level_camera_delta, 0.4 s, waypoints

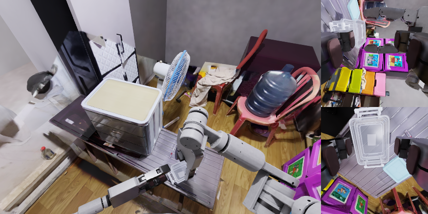R 125 842 340, -1 100 1, -32 -1 95, 101. L 30 804 293, 89 12 45, 12 -99 3, 101. Base. Camera 942, 0 73 69, 100 0 0

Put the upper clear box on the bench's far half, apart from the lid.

R499511503500501500500 L500500500500500500501 B500500500
